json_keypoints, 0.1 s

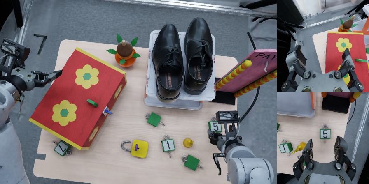R 330 -298 68, 53 8 -84, 15 -99 0, 75. L 459 336 254, 79 -23 -57, -29 -96 -1, 121. Camera 230 0 943, 24 3 -97, 12 -99 0
{"right": {"points": [266.0, -307.3, 169.6, 322.7, -250.7, 68.3, 336.8, -344.8, 68.3]}, "left": {"points": [364.5, 363.3, 322.0, 439.3, 268.6, 252.9, 479.3, 403.3, 254.5]}}

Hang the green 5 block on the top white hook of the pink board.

{"right": {"points": [267.6, -309.2, 164.1, 321.7, -254.1, 61.0, 335.5, -346.8, 61.2]}}
